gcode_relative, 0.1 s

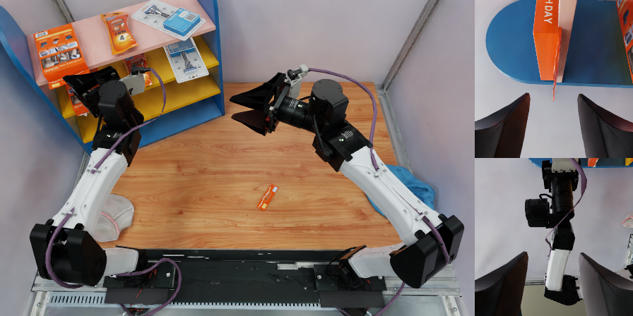R 285 12 438, 44 90 -1, -1 -1 -100, 55. L 372 413 413, 71 70 3, 4 0 -100, 50. Camera -159 0 965, 51 2 -86, 1 -100 -2

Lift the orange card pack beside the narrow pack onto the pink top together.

T1 G91 G1 X0.0 Y0.0 Z0.0 A0.0 B0.0 C0.0 S55.3
T2 G91 G1 X-11.1 Y-5.2 Z5.6 A-0.1 B-0.1 C0.1 S50.2
